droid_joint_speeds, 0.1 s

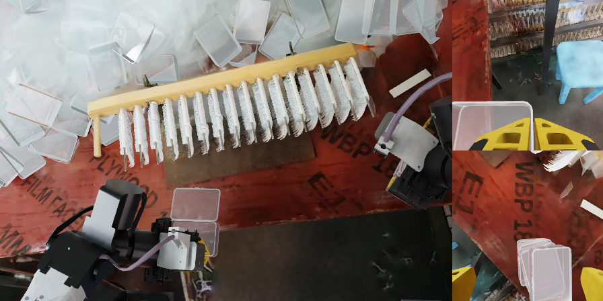R joints 22 65 57 -55 -3 -38, 245 -199 173, 41 23 -89, 82 -51 25, 79. L joints -23 41 20 -43 47 60, 97 139 95, -1 -79 -61, -100 4 -5, 2. Camera -4 -4 933, 32 12 -94, 4 -99 -12

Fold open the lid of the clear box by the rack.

[-0.07, 0.08, -0.32, 0.26, 0.17, -0.09, 0.17, 0.72, 0.23, -0.09, -0.12, -0.12, 0.43, 1.00]
